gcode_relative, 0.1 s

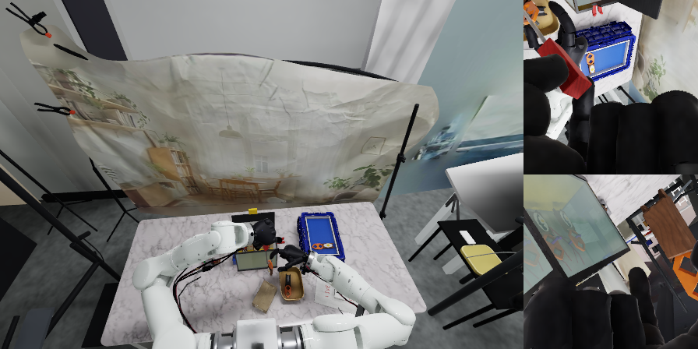R 368 -107 237, -44 85 -30, -89 -46 0, 48, tips -28 -125 202, -15 -183 198, -30 -137 94, -13 -136 82, 2 -128 80. L 355 -55 470, 6 4 -100, 52 -85 0, 15, tips -26 154 183, -18 166 177, -29 139 86, -18 136 76, 1 131 70. Camera -122 -17 1337, 70 -4 -71, -8 -100 -2

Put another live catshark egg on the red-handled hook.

T1 G91 G1 X0.0 Y0.0 Z0.0 A0.0 B0.0 C0.0 S52.0
T2 G91 G1 X-0.4 Y-0.4 Z-0.3 A0.0 B0.0 C0.0 S0.0
